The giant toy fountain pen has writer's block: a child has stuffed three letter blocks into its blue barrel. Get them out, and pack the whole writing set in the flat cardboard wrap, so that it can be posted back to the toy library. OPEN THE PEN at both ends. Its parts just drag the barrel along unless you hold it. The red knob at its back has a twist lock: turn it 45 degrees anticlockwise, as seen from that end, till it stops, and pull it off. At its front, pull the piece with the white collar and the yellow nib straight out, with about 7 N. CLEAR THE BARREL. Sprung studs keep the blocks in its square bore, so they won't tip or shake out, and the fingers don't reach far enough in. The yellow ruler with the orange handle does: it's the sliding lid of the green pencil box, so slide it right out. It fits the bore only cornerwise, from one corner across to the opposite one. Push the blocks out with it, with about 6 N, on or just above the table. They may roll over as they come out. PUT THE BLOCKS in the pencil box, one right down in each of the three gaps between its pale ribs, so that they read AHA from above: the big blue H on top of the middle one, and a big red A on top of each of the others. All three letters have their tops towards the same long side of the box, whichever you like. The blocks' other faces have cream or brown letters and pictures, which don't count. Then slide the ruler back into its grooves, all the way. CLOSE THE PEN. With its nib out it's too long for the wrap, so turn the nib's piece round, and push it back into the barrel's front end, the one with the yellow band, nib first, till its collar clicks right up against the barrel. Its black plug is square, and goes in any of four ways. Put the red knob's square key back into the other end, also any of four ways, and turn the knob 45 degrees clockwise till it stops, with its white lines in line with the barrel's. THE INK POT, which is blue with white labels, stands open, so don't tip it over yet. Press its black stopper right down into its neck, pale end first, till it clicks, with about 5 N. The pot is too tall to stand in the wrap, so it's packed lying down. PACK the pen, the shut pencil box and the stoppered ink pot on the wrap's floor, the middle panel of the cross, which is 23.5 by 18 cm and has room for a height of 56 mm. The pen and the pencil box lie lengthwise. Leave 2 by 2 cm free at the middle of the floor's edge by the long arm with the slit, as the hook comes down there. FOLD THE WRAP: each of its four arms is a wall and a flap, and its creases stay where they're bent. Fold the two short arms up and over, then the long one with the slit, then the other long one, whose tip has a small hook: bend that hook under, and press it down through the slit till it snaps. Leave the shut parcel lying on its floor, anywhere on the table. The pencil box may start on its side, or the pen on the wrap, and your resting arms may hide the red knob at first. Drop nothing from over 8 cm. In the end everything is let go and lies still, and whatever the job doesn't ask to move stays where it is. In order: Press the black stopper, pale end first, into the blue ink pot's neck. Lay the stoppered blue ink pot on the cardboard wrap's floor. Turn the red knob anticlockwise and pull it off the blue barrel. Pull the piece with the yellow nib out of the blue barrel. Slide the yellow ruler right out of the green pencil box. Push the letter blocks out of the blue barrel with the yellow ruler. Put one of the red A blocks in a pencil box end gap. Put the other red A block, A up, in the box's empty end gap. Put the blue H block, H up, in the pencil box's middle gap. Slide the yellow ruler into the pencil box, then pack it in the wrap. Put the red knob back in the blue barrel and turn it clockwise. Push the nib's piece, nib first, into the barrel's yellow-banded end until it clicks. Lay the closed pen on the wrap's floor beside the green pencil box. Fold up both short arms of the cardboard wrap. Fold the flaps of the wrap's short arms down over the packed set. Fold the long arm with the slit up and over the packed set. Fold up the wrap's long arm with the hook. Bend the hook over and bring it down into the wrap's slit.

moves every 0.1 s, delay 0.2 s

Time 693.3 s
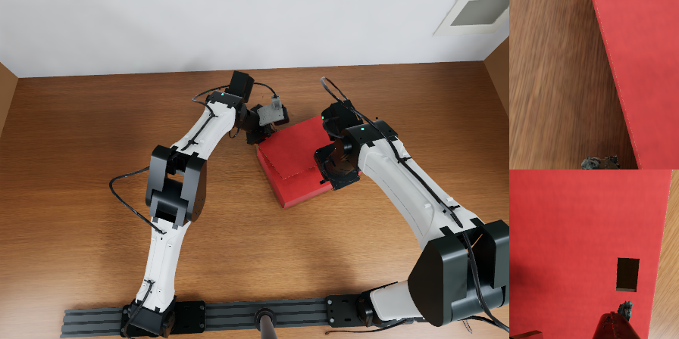C568 R544677314493599516539517410000 L514693354566575507515496401000

R495492491519494513500
R494495490518493513500
R493494490519493514500
R492493491519492514500
